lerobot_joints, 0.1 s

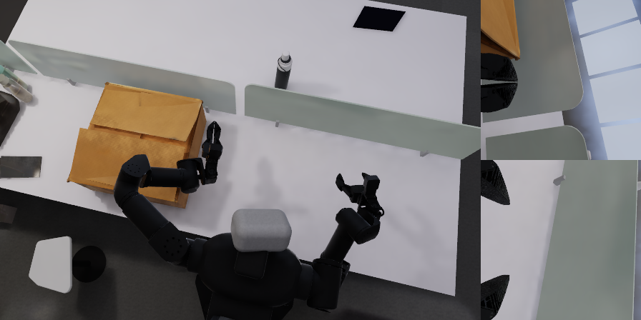R joints -3 -7 -18 -133 36 71 68, 477 -335 237, 77 23 -60, 26 -96 -3, 92. L joints -88 60 -131 -116 69 -24 75, 554 284 277, 97 19 -16, 15 -96 -24, 0. Camera 12 3 1624, 29 9 -95, 23 -97 -3
{"right_j1.pos": -2.9, "right_j2.pos": -6.9, "right_j3.pos": -17.5, "right_j4.pos": -133.4, "right_j5.pos": 36.1, "right_j6.pos": 71.5, "right_j7.pos": 68.0, "right_grip.pos": 100, "left_j1.pos": -88.0, "left_j2.pos": 60.5, "left_j3.pos": -130.8, "left_j4.pos": -116.3, "left_j5.pos": 68.7, "left_j6.pos": -23.6, "left_j7.pos": 74.6, "left_grip.pos": 0}

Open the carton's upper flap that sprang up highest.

{"right_j1.pos": -2.9, "right_j2.pos": -6.9, "right_j3.pos": -17.5, "right_j4.pos": -133.4, "right_j5.pos": 36.1, "right_j6.pos": 71.5, "right_j7.pos": 68.0, "right_grip.pos": 100, "left_j1.pos": -80.4, "left_j2.pos": 53.8, "left_j3.pos": -129.3, "left_j4.pos": -113.0, "left_j5.pos": 63.9, "left_j6.pos": -29.6, "left_j7.pos": 85.1, "left_grip.pos": 0}
